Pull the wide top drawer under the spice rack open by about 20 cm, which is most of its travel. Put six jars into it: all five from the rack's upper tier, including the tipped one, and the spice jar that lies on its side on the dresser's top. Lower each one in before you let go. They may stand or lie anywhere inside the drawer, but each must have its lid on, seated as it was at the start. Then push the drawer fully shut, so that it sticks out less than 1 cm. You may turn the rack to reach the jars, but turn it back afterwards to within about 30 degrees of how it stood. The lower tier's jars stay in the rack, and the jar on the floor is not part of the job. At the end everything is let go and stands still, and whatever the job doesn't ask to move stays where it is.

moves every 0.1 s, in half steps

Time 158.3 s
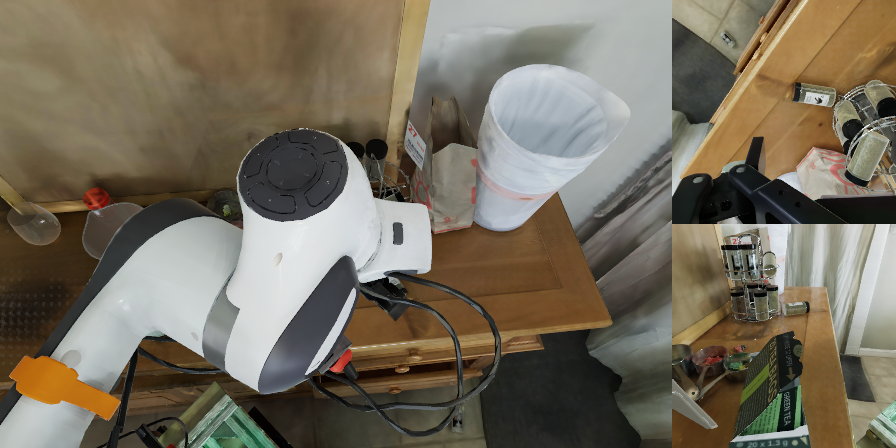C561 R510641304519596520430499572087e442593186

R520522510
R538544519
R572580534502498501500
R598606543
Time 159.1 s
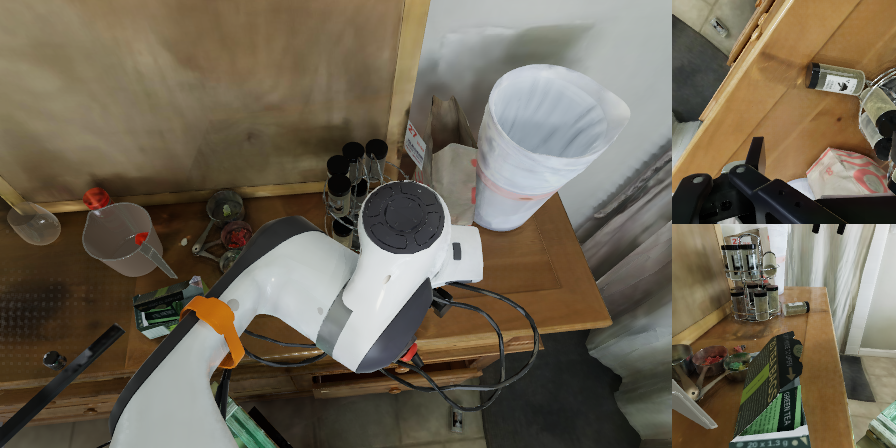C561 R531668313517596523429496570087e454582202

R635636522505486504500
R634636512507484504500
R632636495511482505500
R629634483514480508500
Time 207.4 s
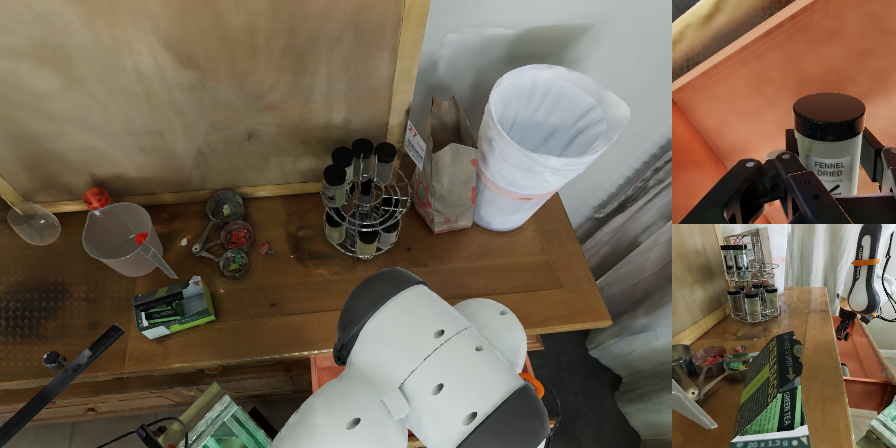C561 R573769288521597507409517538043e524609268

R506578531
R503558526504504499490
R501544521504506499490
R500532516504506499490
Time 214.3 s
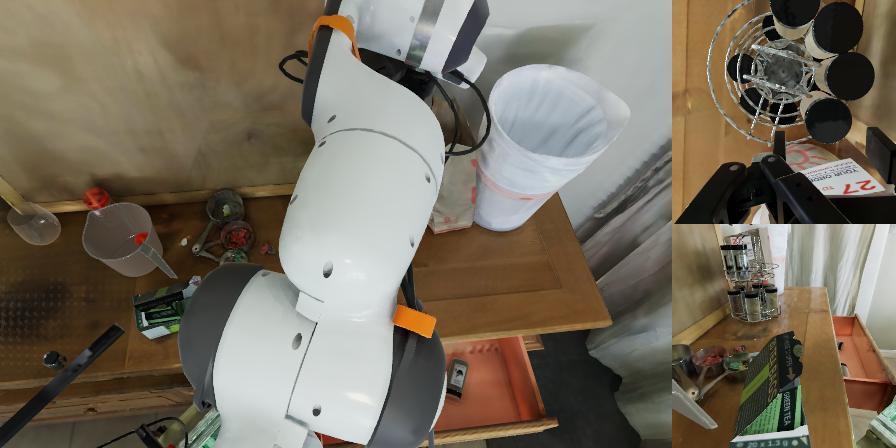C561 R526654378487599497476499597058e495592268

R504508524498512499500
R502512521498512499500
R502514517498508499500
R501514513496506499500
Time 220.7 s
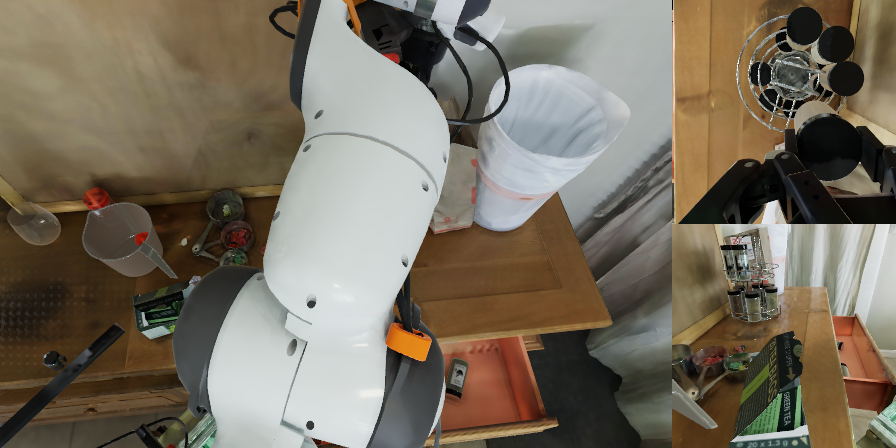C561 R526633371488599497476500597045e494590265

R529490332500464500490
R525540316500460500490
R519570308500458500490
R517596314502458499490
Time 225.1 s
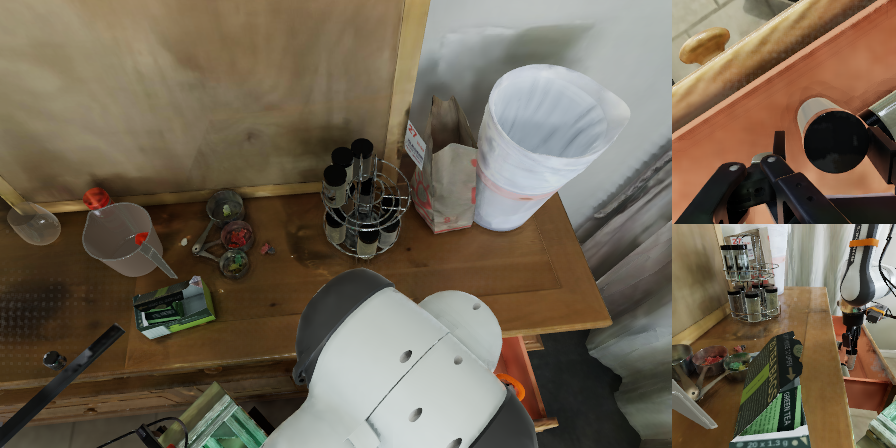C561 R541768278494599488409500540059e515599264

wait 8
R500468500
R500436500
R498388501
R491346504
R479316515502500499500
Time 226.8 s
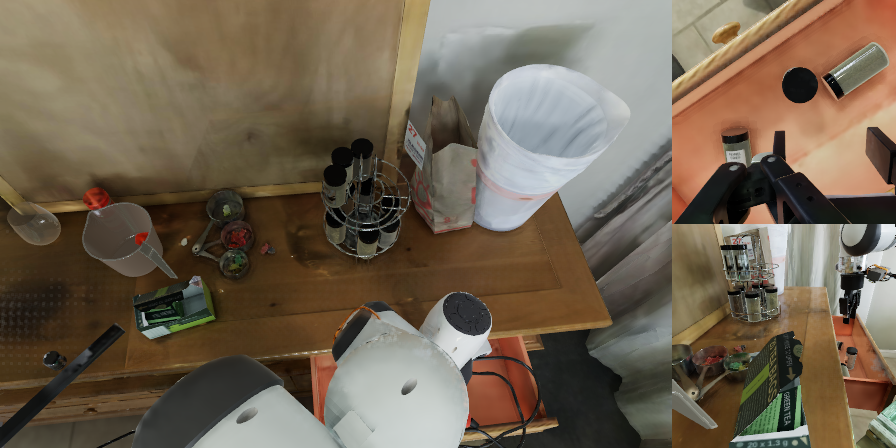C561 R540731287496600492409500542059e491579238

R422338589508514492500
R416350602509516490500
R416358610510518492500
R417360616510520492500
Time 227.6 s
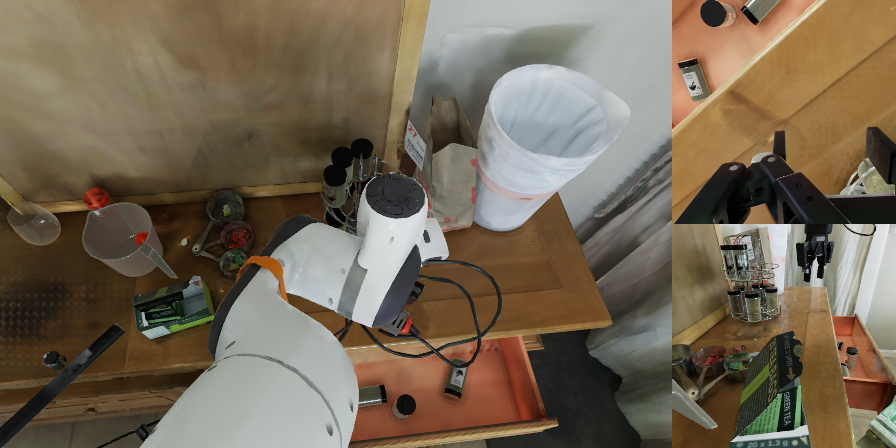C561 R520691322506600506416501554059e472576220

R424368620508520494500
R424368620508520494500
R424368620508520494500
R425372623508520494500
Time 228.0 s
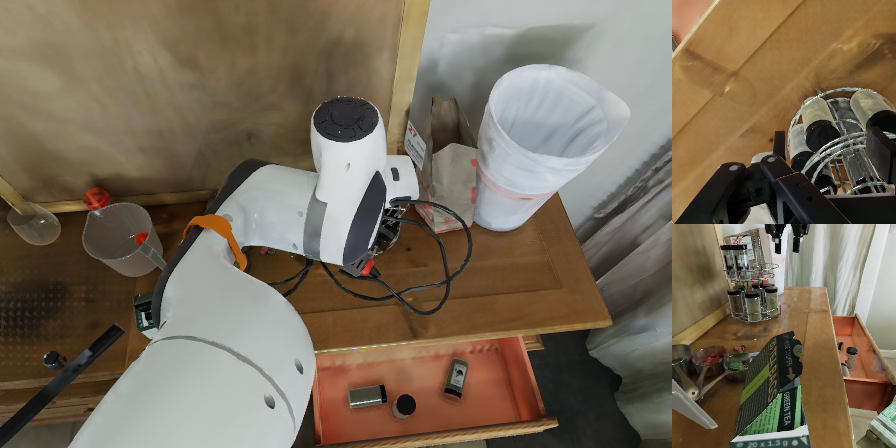C561 R509672340510599514420500560059e470576221

R427376625506520493500
R433384625504520493500
R437390626504520493500
R460446603500518494500
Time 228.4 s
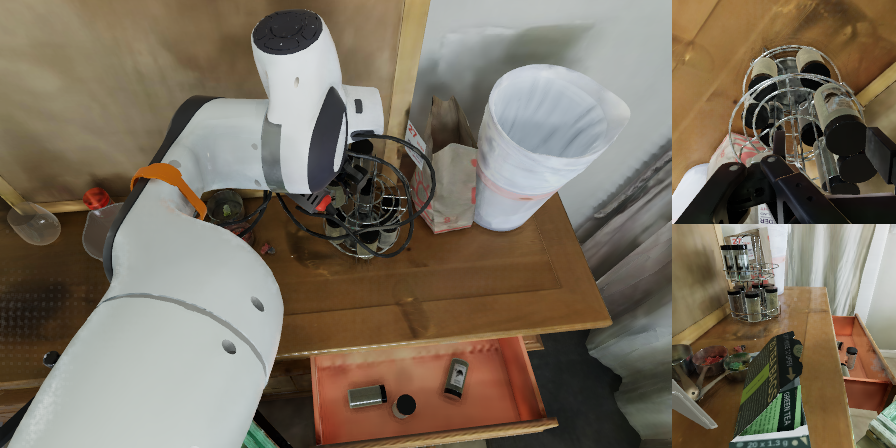C561 R499654357514597520424498565059e471576227

R480500580497514495500
R495524548495510496500
R501524527494508498500
R499506518497506497500
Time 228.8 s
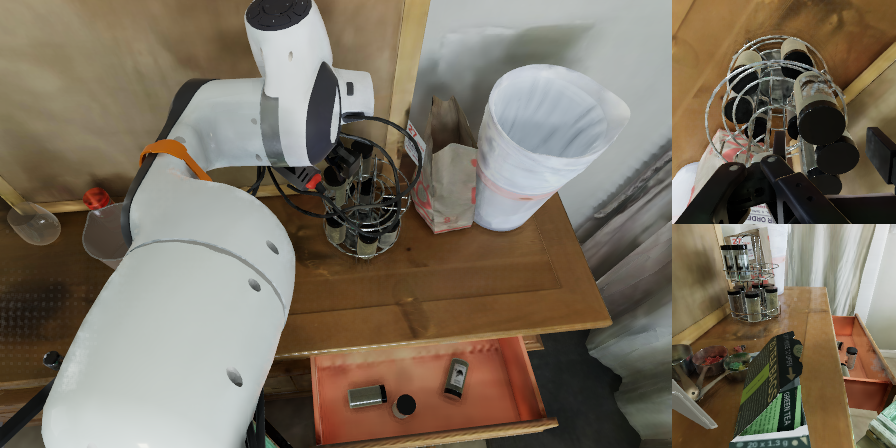C561 R498657364514597518426499567059e474577234

R496492514499506496500
R497486510501506496500
R496488507499506496500
R495492505
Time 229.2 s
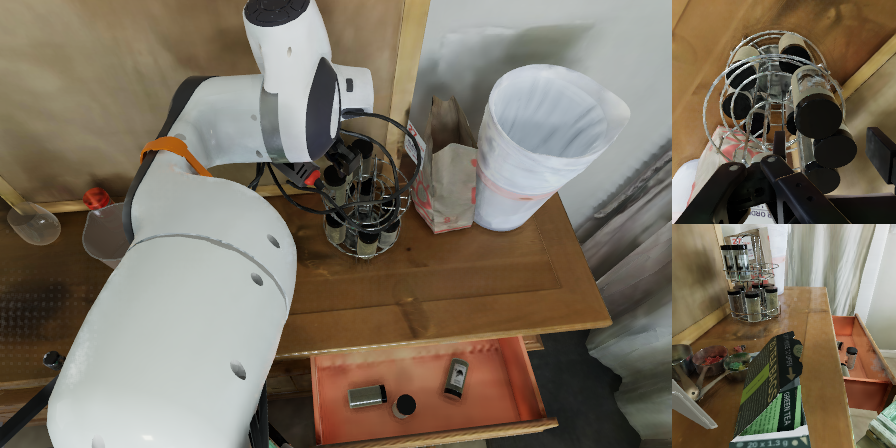C561 R498656365516597518427499568059e474577235

R496498501
R496502499
hold
hold
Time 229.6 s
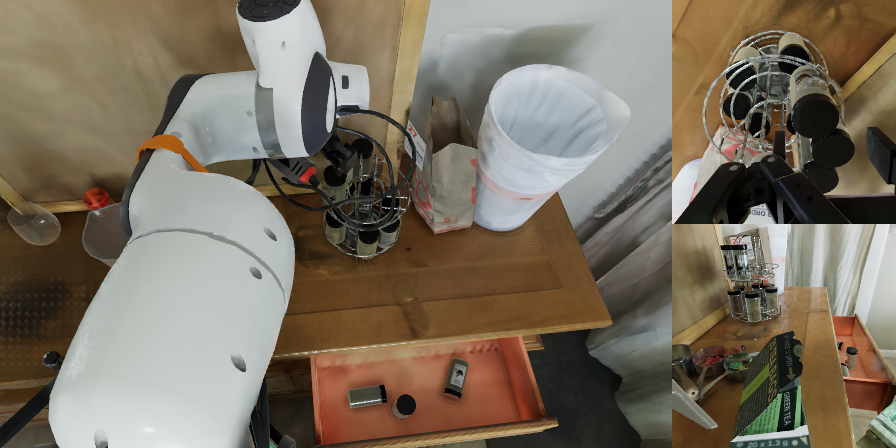C561 R497656365517597517428500569059e475577236

hold
hold
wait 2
R505524505
R508550510
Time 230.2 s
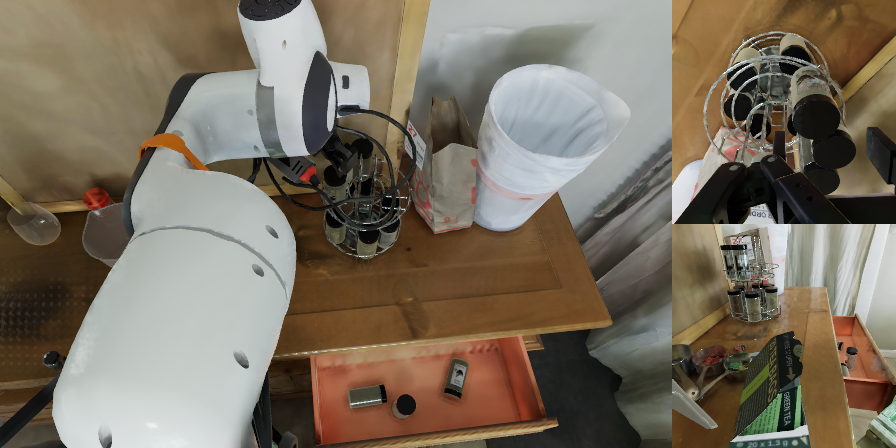C561 R498657365517597516428501569059e475577237

R512572516
R513584520
R512580516
R511568511
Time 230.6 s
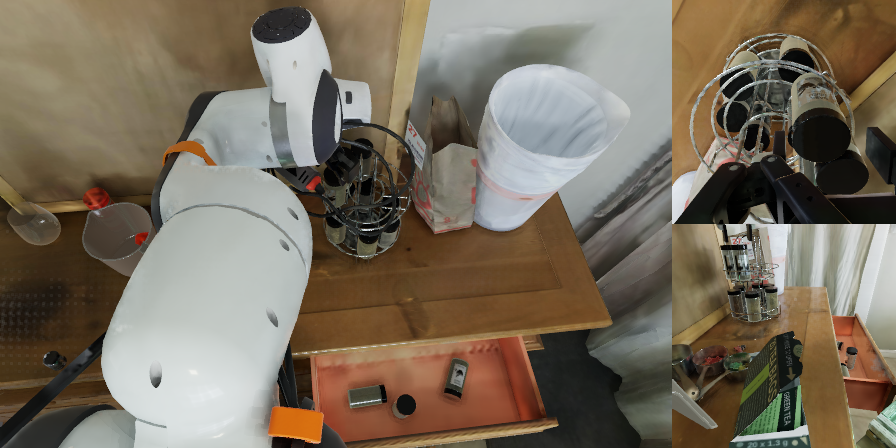C561 R499667367516598514428502569059e477578242

R511542505506500500460
R510520503506500500460
R508506500507500498460
R509502498509500498460
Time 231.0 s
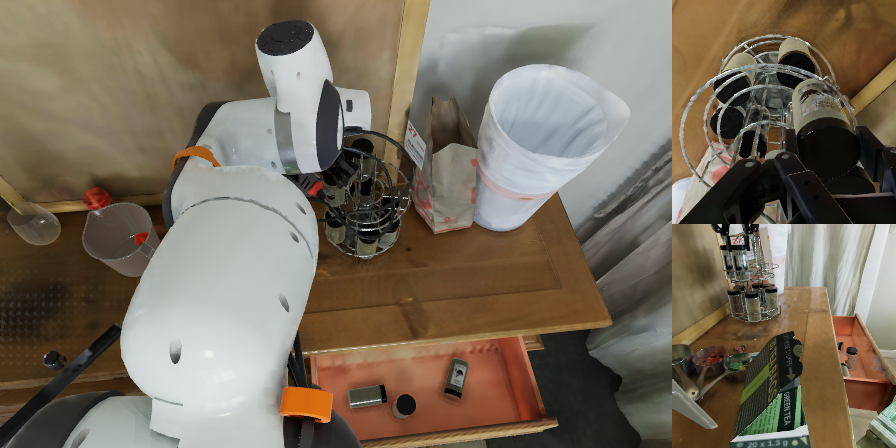C561 R499671368516598514428502569044e478578243

R509502498507500498460
R509502498506500500460
R508502494504500499460
R506502491
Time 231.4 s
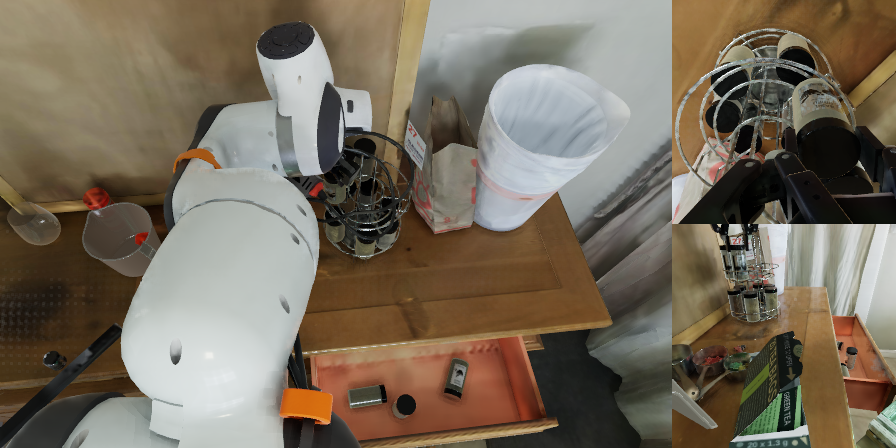C561 R499671369517597517428500569044e478578243

R505502489
R503504490
R502504494
R500496494
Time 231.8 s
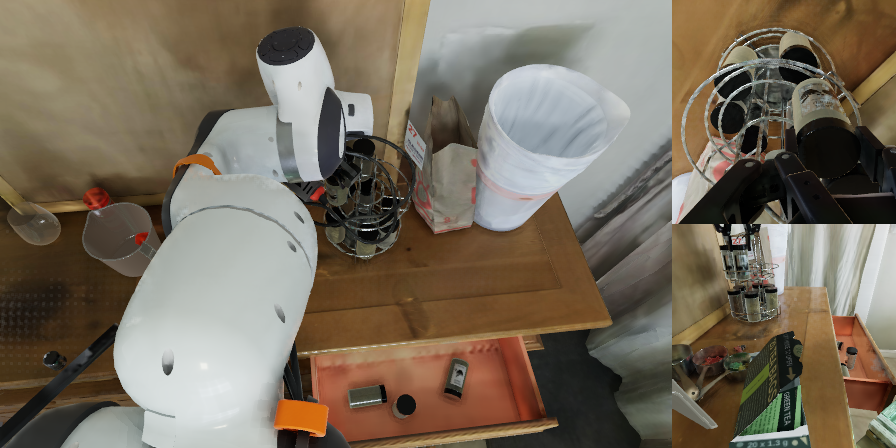C561 R500671368517597517428500569044e478578242

R498490493
R498476493
R498464493
R497446495
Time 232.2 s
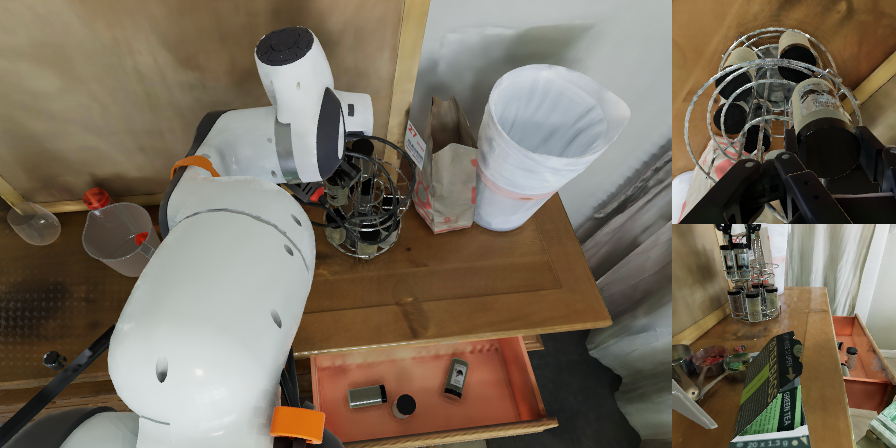C561 R500670367518597518428500569044e477578241

R495432495
R495422496
R496416499
R495434503
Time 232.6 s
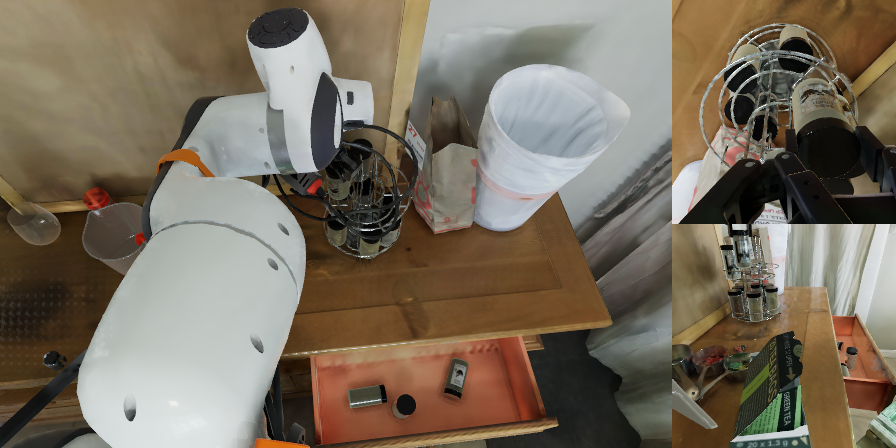C561 R501662366519596518429501570044e476577238

R495454505496498505490
R492474506496496505490
R490484506496496507490
R490484506496496507490
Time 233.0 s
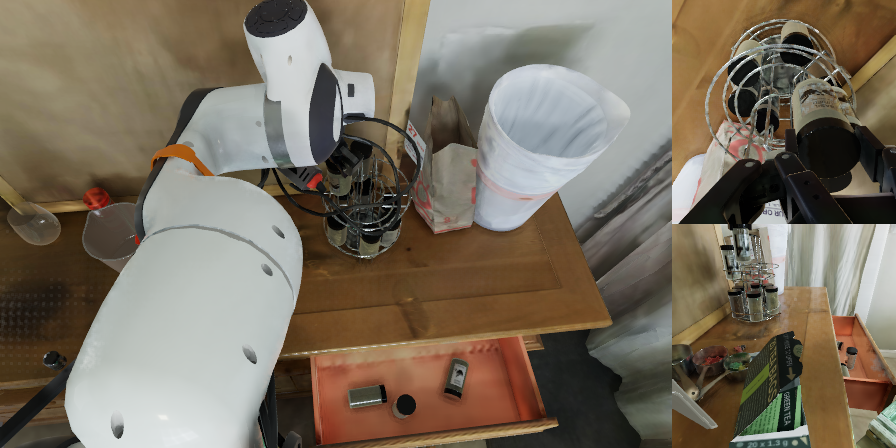C561 R501659366519596518429501570044e475577237

R490484506496496507490
R494486509496498505490
R495490509
R497498510
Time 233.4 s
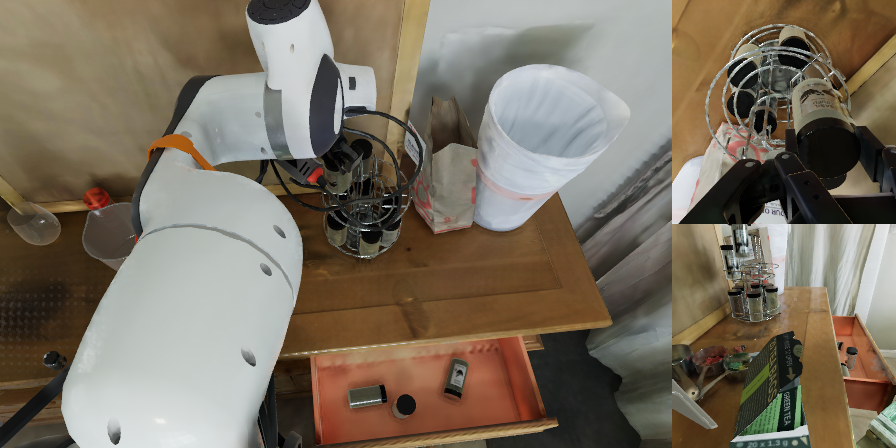C561 R500656366517597517428500569044e475577237

R498504508
R498506506
R499504504
hold
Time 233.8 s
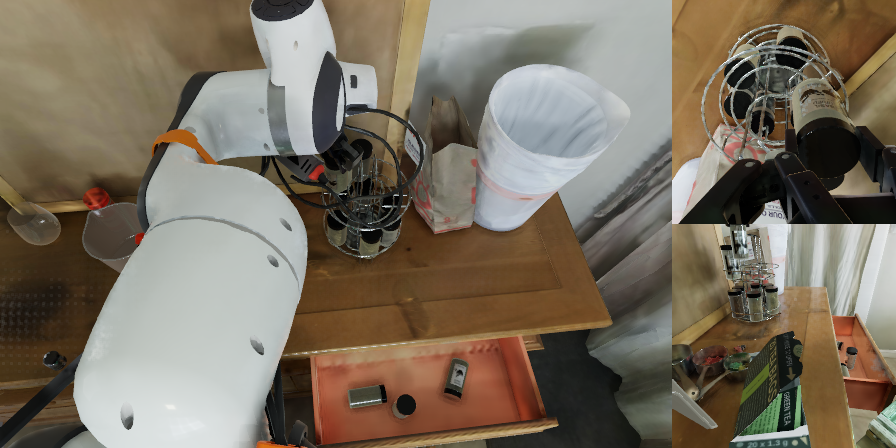C561 R500657367516597517428500569044e476577238

hold
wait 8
R499468498
R499438498
R505390489
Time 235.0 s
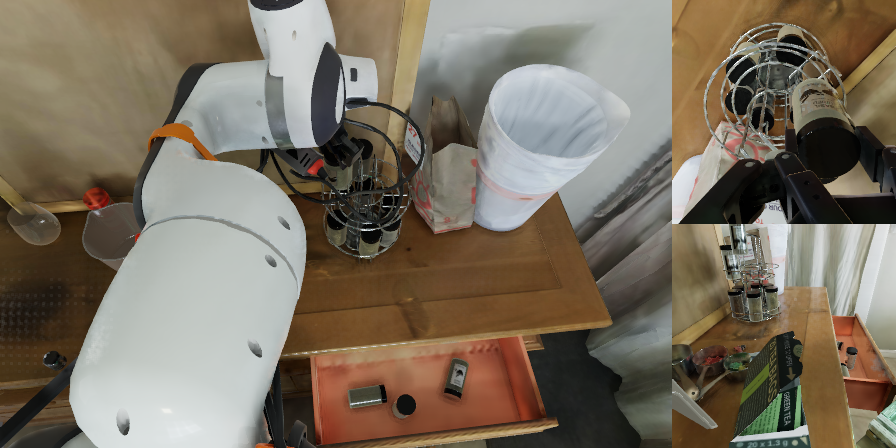C561 R500653367517597516428501570044e476577238

R510356478
R535364441
R561386407502502501490
R589444373502504501490
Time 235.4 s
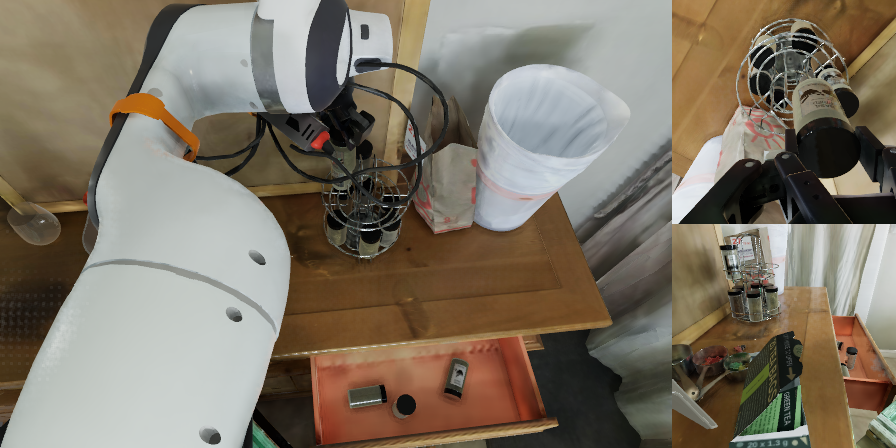C561 R504633359517597517429501570044e473576231

R600492353501506502490
R601542343499506502490
R596570338500506500490
R588592346502506499490
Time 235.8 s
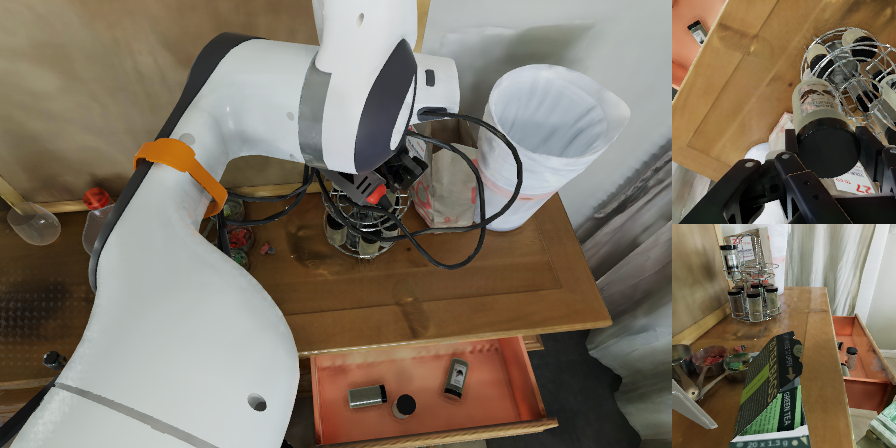C561 R520635338517598513431502573044e468576217

R583604355506506500490
R577618363509506498490
R573628371509506498490
R568638380509504498490
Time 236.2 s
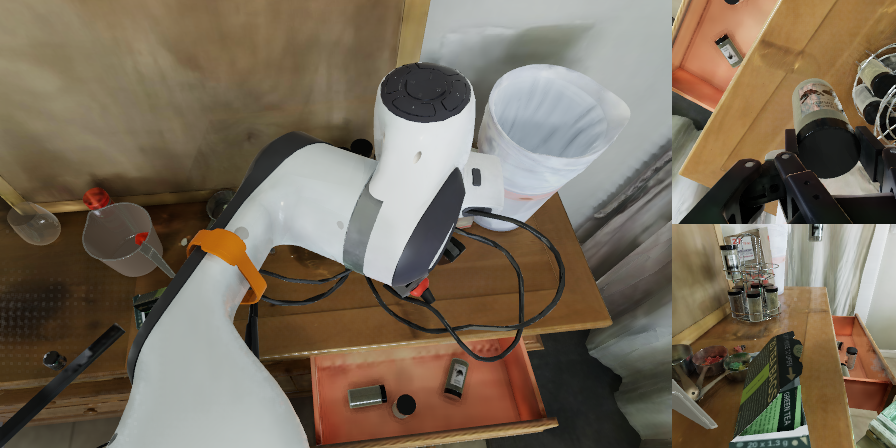C561 R532651318516598512434501575044e463578207

R565644385507504496490
R562650395507504496490
R561654398505504495490
R559656404504504493490
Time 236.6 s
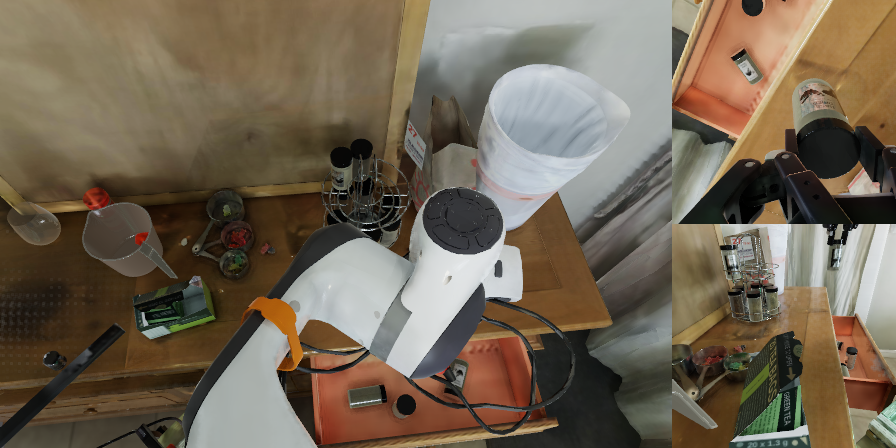C561 R541673303515598513437499577044e461579203

R559656406504504493490
R557660412504504493490
R556664418502504494490
R553670427
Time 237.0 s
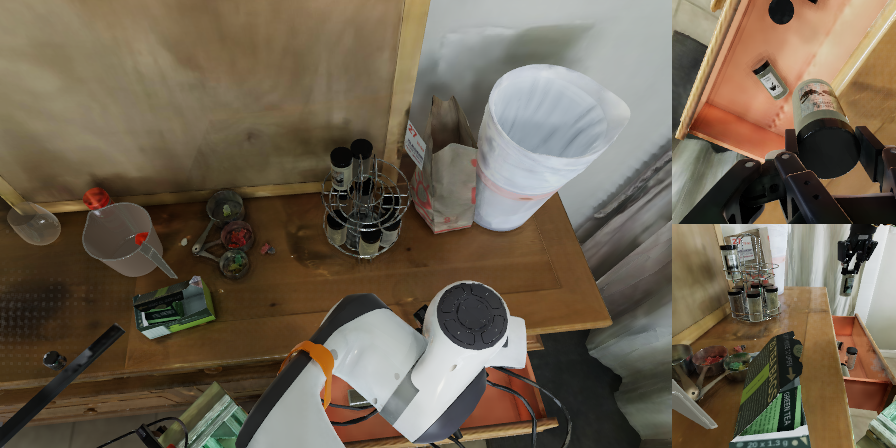C561 R549695290517598514440499580044e465578208

R550674437
R544680452499500496490
R539684463499502498490
R531688477
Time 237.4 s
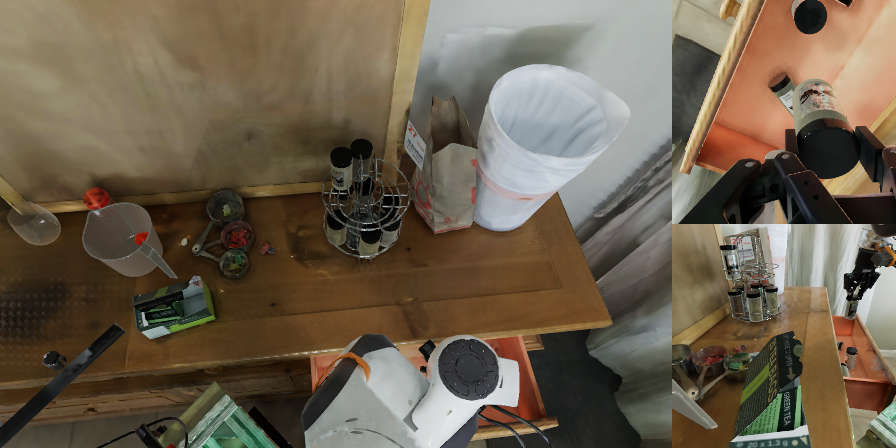C561 R554720283518597514441499581044e482577224

R526692486
R521686499
R518678511
R515658521
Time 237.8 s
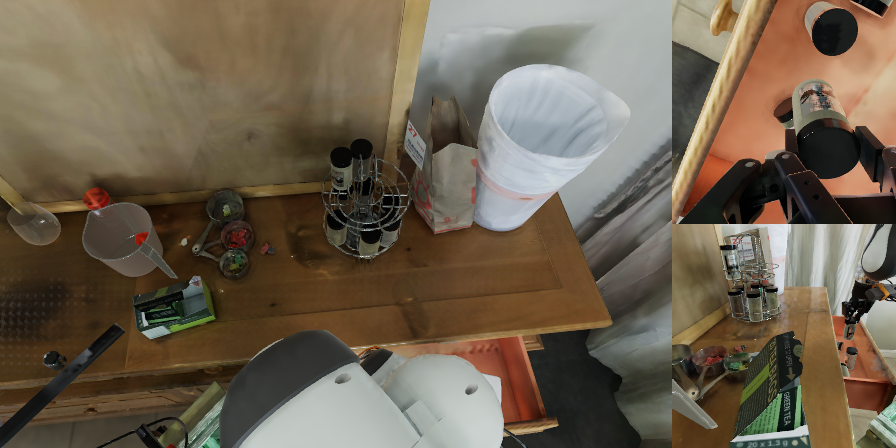C561 R555744282517598512441500581044e505585246

R512640524
R511612522
R509590519
R508566515
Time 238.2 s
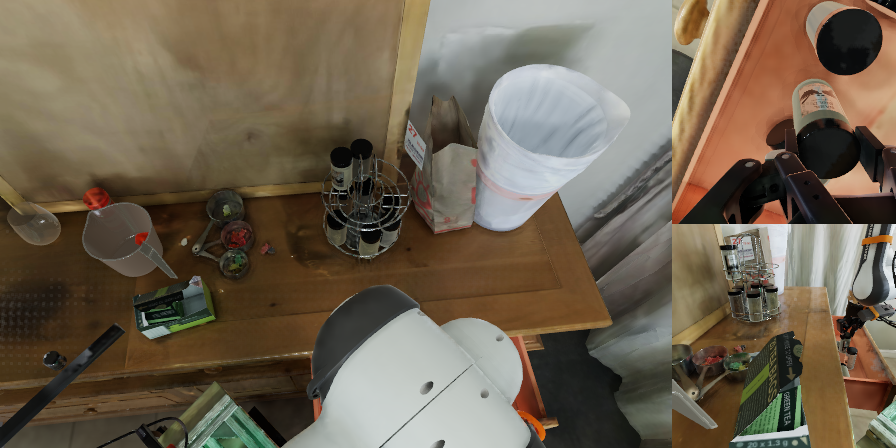C561 R555759284517598512440500580044e518597258

R506550514504502495490
R505534512504502495490
R502526509504502495490
R500518508
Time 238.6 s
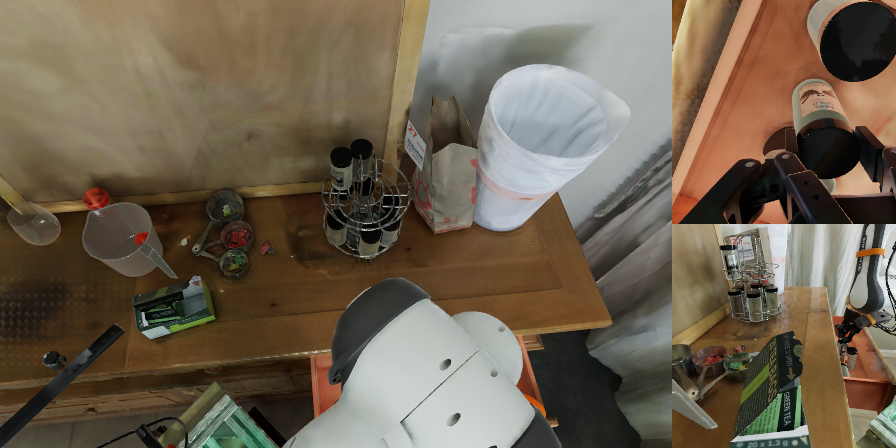C561 R556766285517598512441501580044e523604263

R498514506
R498508506
R498504506
R498500506505500497514
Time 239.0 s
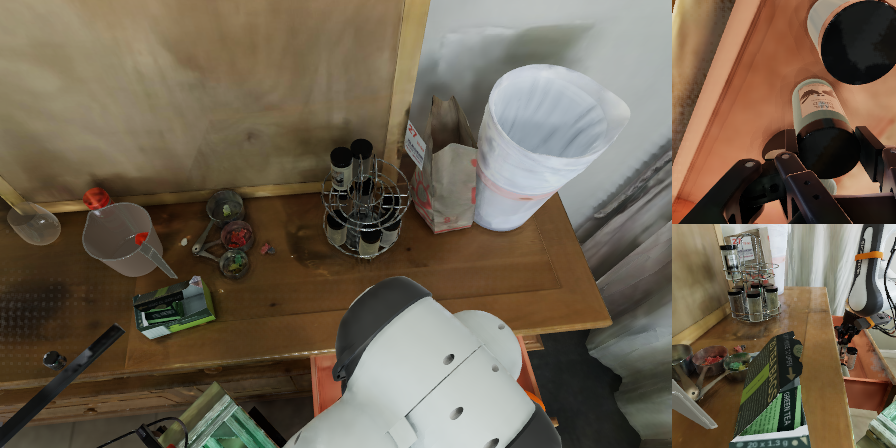C561 R556768285517598512441501580044e524605264

R499498504505500497514
R497498503503500497514
R496500499503502497509
R495502496
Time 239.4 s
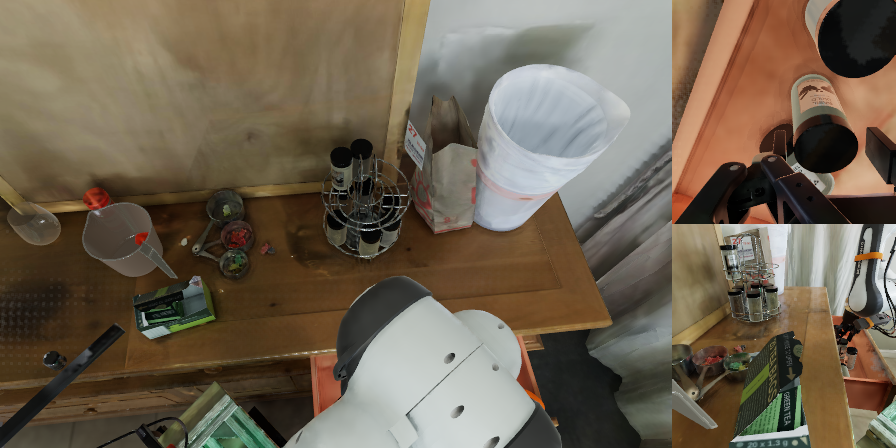C561 R557767286519597513440500580058e524606264

R493502496
R493500496
R496498499
hold
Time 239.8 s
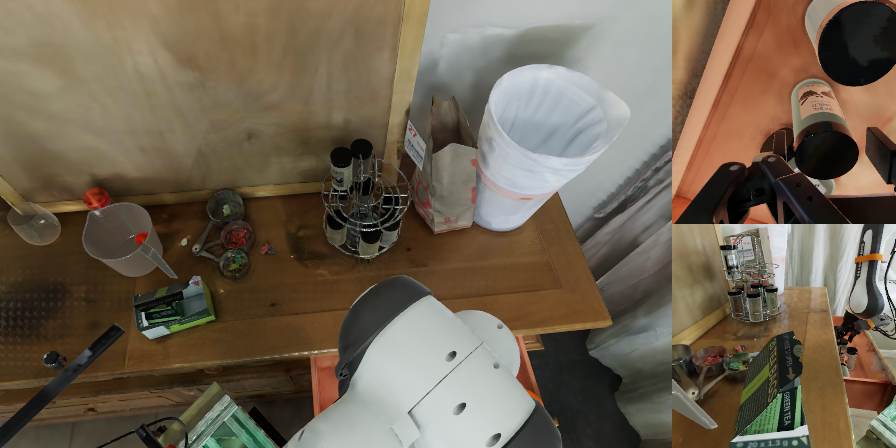C561 R556768286519597514441500581058e524606264

hold
hold
hold
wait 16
R502470494
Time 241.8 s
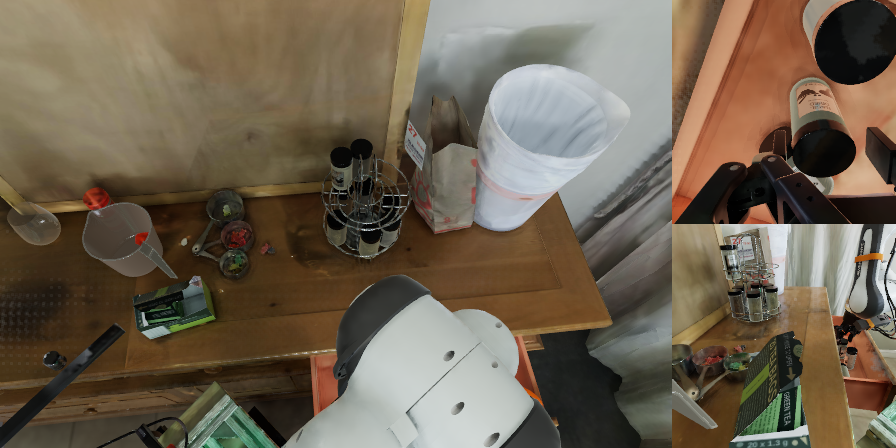C561 R556767286519597514441500581058e523605264

R501442490
R500398485
R496362482
R491336487499500504500
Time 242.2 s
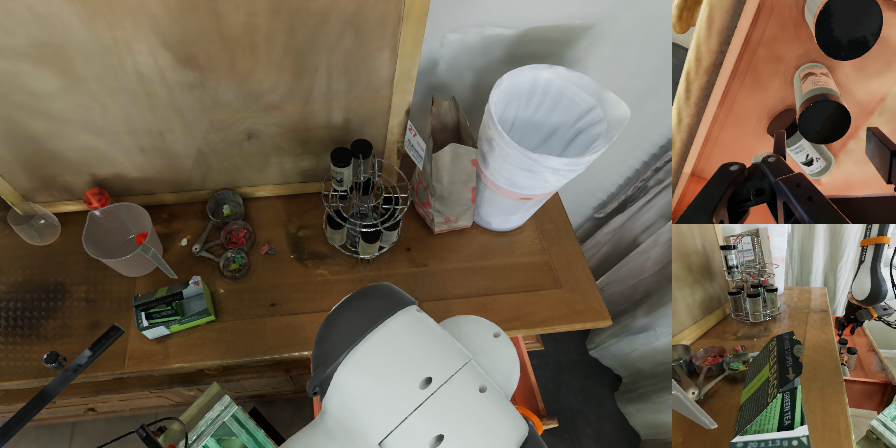C561 R557756285519597513443500582058e515596257

R483322493
R473316507499502504500
R466316520499504504500
R454320539499508504500
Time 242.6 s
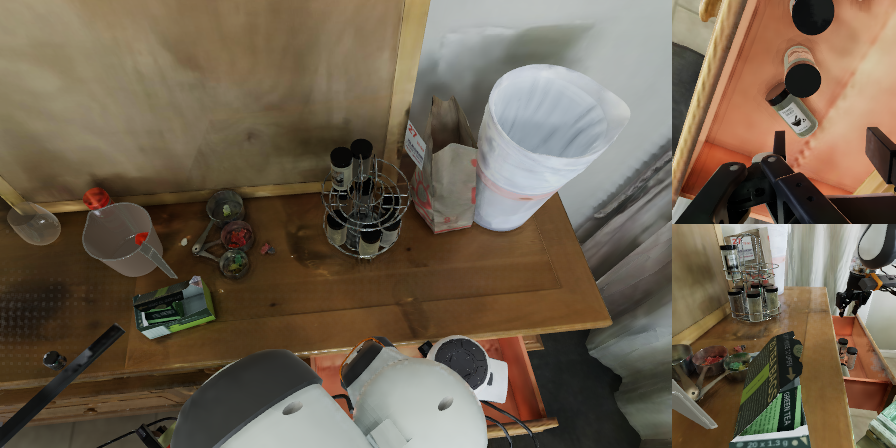C561 R555731287517598512445499583058e494580237

R453324551499510504500
R449332565497512503500
R450336576496514505500
R454340585496516505500
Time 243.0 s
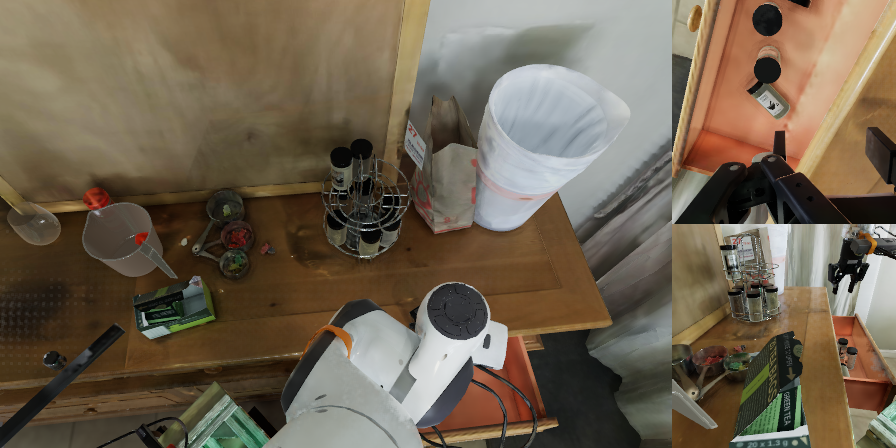C561 R546707297515598510451498587058e475576219

R459342590496516505500
R459348597496518507500
R460354603494518507500
R457364613494518507500
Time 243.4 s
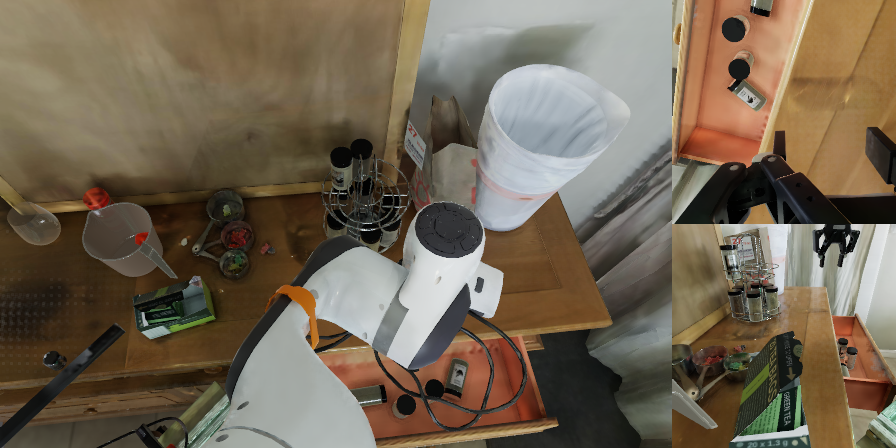C561 R538684310512599509458497591058e468577212

R452372622494518509500
R450384631494520509500
R447394641493520511500
R446410653491520510500
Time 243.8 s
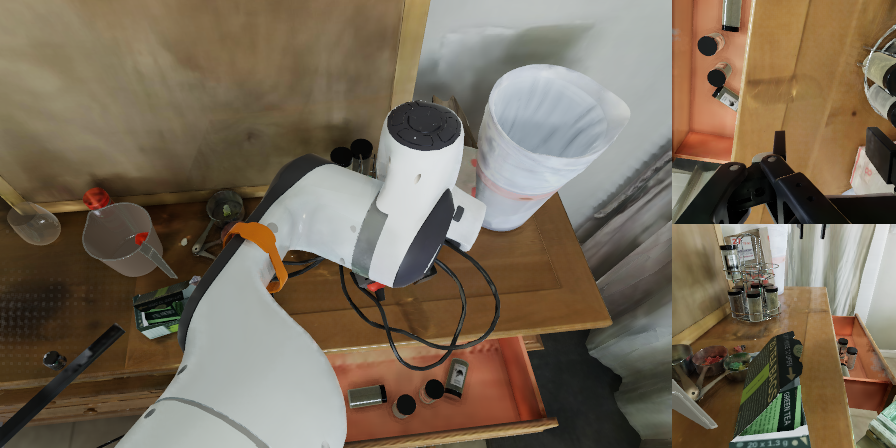C561 R527664325510599507467497594058e468577216

R446422661491520512500
R443438671491520512500
R441448679492520512500
R439460685492520514500
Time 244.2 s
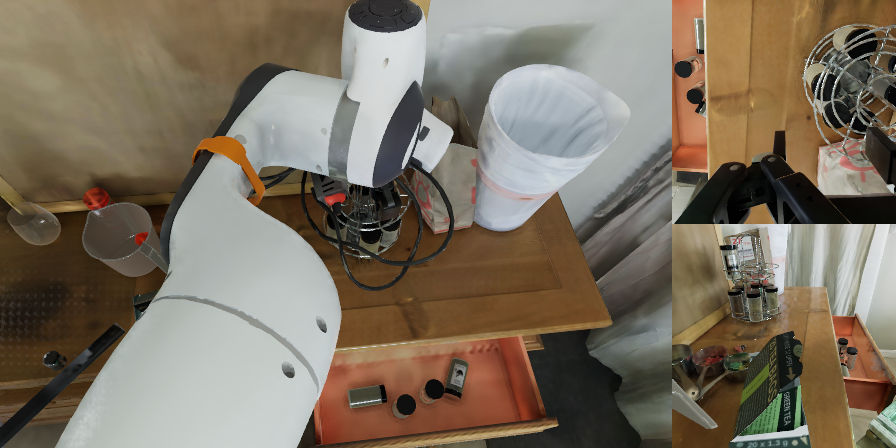C561 R515652346507600505477497597058e474576229

R439468686492520514500
R442486683492520512500
R447500680491520510500
R472534640492514506500
